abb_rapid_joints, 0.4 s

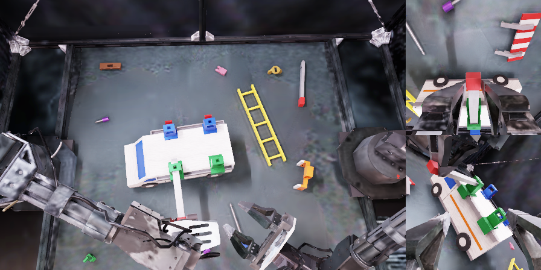R joints 48 24 28 -97 86 98, -144 -49 154, 55 83 2, 58 -40 71, 67. L joints -27 21 -9 13 86 54, -148 68 139, 27 3 -96, -11 99 0, 20. Camera -188 29 822, 34 -2 -94, -3 -100 1
T_ROB_R: MoveAbsJ [48.3,24.5,27.8,-97.1,86.4,98.1], vmax, fine, tool0;
T_ROB_R: g_MoveTo 67.1;
T_ROB_L: MoveAbsJ [-27.3,21.2,-9.0,12.7,86.4,53.9], vmax, fine, tool0;
T_ROB_L: g_MoveTo 19.6;

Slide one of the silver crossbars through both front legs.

T_ROB_R: g_MoveTo 67.9;
T_ROB_L: MoveAbsJ [-25.5,19.0,-6.6,13.2,86.0,54.9], vmax, fine, tool0;
T_ROB_L: g_MoveTo 0.0;
